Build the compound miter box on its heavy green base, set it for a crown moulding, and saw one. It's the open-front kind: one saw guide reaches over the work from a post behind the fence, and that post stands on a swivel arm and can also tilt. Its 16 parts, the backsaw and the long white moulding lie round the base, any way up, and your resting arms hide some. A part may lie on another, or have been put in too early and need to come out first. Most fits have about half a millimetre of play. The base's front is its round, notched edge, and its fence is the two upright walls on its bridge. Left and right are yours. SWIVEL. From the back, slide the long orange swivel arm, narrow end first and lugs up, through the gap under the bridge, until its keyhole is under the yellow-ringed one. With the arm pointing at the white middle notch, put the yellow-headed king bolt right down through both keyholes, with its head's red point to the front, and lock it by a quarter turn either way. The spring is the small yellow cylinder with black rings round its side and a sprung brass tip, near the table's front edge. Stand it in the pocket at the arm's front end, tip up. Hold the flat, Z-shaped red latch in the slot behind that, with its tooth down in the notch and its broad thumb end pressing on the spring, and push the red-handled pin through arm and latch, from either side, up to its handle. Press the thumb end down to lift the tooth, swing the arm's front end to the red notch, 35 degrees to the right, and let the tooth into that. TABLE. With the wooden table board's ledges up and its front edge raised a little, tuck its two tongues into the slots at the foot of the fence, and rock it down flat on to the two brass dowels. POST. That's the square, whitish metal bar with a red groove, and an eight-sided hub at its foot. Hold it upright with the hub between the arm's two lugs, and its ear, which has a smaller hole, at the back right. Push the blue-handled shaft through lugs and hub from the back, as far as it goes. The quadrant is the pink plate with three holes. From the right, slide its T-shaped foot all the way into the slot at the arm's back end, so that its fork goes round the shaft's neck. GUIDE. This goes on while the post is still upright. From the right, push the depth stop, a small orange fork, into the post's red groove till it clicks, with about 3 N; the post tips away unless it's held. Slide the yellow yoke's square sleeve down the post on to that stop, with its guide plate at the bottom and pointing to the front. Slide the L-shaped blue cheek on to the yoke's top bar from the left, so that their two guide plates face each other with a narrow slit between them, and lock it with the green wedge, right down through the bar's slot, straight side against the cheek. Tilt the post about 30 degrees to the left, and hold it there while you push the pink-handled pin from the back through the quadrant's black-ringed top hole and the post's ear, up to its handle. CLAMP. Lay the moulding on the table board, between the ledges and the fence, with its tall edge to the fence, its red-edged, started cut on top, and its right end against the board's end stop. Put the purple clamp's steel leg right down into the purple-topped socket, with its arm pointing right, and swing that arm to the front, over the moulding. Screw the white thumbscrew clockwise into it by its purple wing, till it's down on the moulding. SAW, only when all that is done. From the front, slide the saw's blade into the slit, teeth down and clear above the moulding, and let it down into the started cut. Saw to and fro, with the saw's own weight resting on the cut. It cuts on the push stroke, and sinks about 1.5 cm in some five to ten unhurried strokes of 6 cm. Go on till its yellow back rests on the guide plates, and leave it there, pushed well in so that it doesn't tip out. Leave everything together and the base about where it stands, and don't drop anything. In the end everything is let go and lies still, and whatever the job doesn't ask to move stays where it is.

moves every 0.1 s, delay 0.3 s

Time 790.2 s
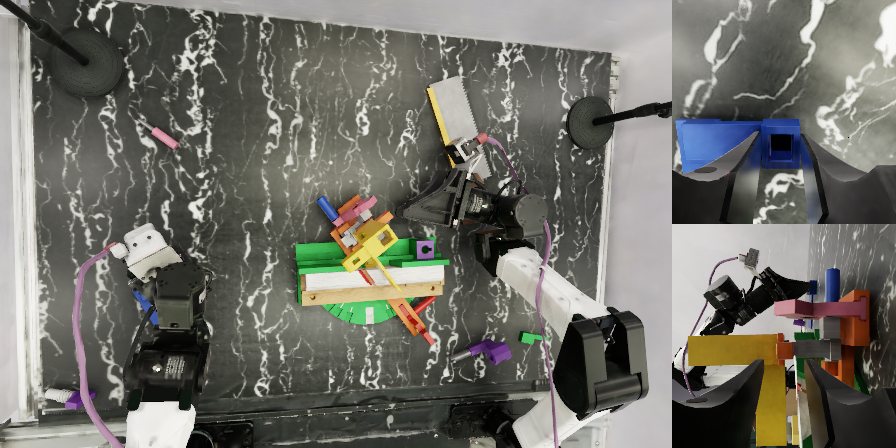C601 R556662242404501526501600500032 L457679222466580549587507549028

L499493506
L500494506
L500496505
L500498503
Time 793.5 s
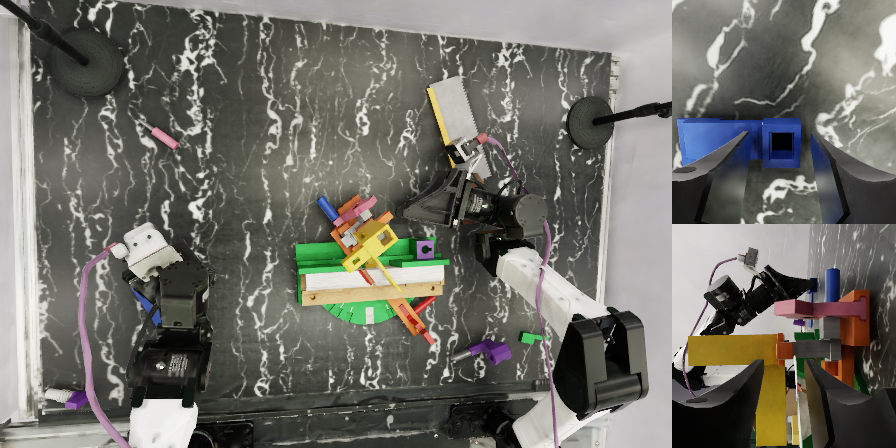C601 R556662242404501526501600500032 L457679223464579550586508550044

L504490496
L507482491
L510475487
L513467486
L509471491503499500500
L504479496503498500500
L500487499502498500500
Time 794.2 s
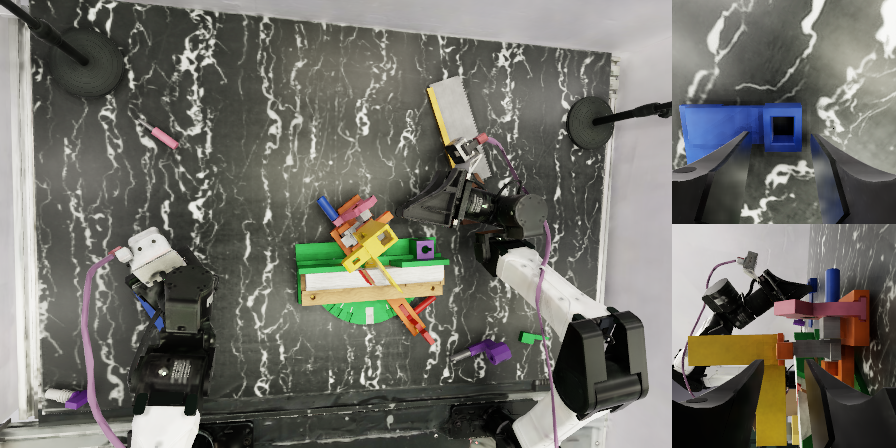C601 R556662242404501526501600500032 L459676219465580549587509549044

L499490500502498500500
L499490502503498500500
L499489503503498500500
L499489504504498500500
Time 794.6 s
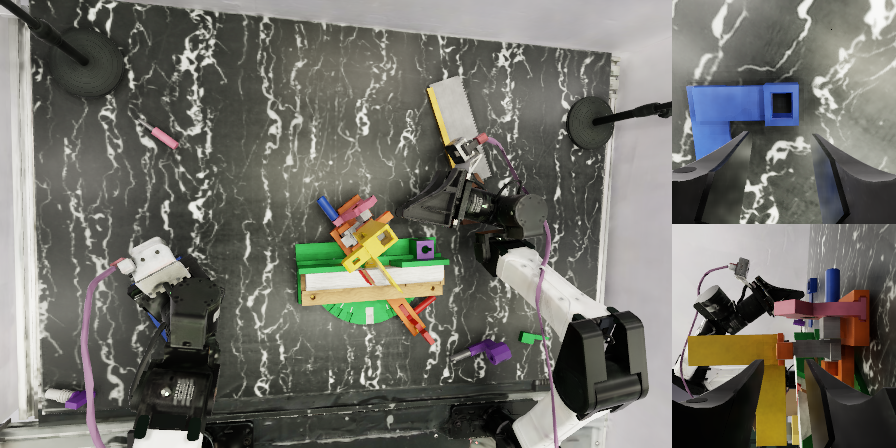C601 R556662242404501526501600500032 L460673217465580549587509548044

L500491504503498500500
L500494503
hold
hold
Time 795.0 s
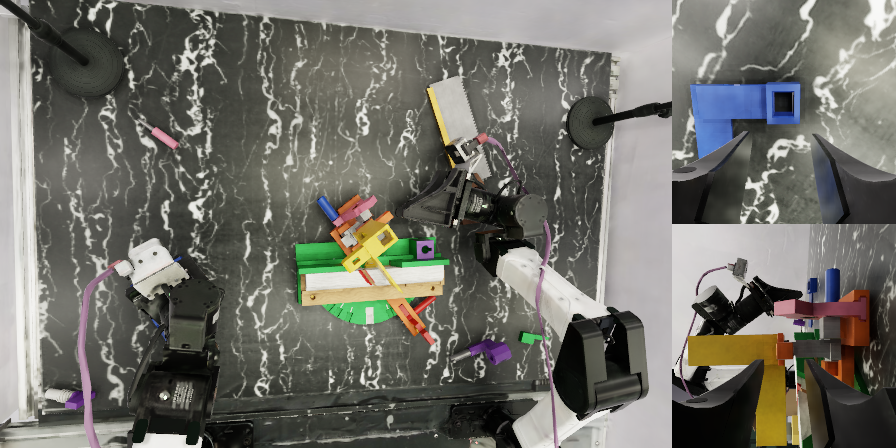C601 R556662242404501526501600500032 L460671218464579550586507550044

L501502499
L501502499
L501502500
L500502499
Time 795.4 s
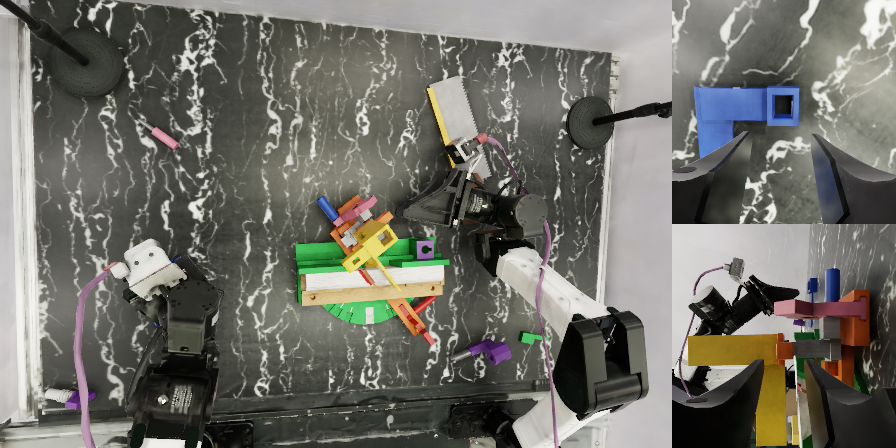C601 R556662242404501526501600500032 L460670218464578550586507551044

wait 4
L502495498497504502500
L504488497494507503500
L505485496489512505515
L505483498486516507515
L503489496482519508511
L502496492478521508500
L501501491476522508500
L502501491476523507500
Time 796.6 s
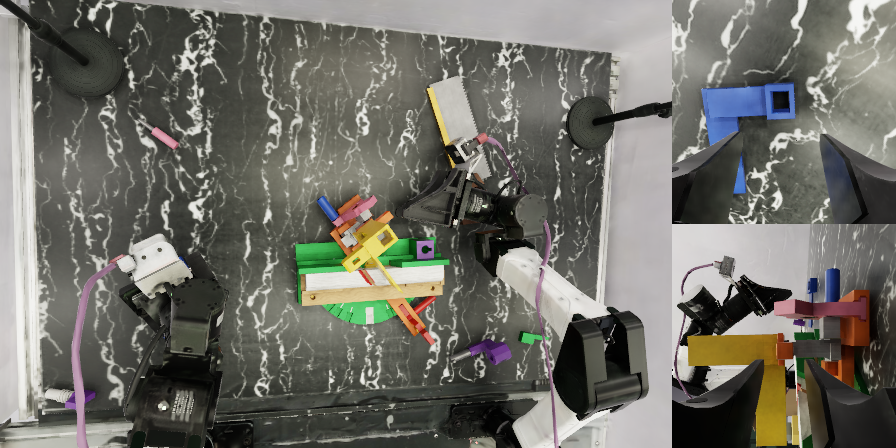C601 R556662242404501526501600500032 L462664219465580549590514541059

L504501493476524506500
L504502493476525505500
L504502493476525504500
L504503493476525503500
